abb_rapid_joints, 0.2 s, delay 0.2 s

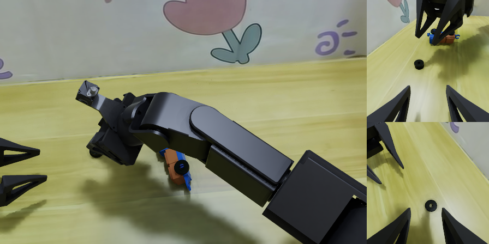R joints -45 -3 50 -62 -32 18 48, 525 159 85, 35 64 -68, 88 -47 0, 44. L joints 51 -42 -64 42 10 -66 44, 498 271 61, 21 -91 -35, -97 -23 0, 51. Camera 109 78 755, 53 -8 -84, -15 -99 0
T_ROB_R: MoveAbsJ [-44.6,-3.4,50.0,-61.5,-32.1,17.8,48.0], vmax, fine, tool0;
T_ROB_R: g_MoveTo 44.4;
T_ROB_L: MoveAbsJ [51.5,-42.3,-64.0,42.4,10.1,-66.3,43.9], vmax, fine, tool0;
T_ROB_L: g_MoveTo 50.7;

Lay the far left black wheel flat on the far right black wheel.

T_ROB_R: MoveAbsJ [-44.0,-2.1,49.4,-62.6,-32.4,17.6,48.0], vmax, fine, tool0;
T_ROB_R: g_MoveTo 45.9;
T_ROB_L: g_MoveTo 51.5;
